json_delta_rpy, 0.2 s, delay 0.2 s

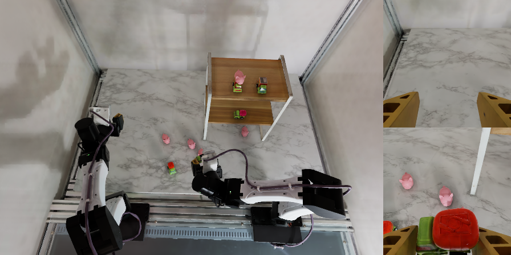R 189 0 135, 85 29 -45, 30 -95 -5, 45. L 336 369 212, 93 -2 -36, -2 -100 0, 49. Camera -127 47 978, 48 0 -88, 3 -100 2

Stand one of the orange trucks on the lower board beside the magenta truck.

{"right": {"position": {"x": 16.5, "y": -27.4, "z": 20.4}, "rotation": {"roll": -0.3, "pitch": -0.2, "yaw": -3.9}, "grip": 0.36}, "left": {"grip": 0.54}}
